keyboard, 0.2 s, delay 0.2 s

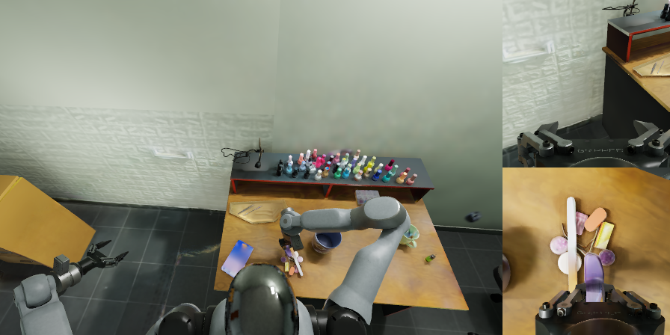R 142 1199 432, 0 100 0, -97 0 -25, 21. L -587 988 376, 39 57 72, 88 0 -47, 102. Camera 1272, -2 78 62, 100 3 0

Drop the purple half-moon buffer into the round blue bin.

R> d27 r36 w5 e5 x21
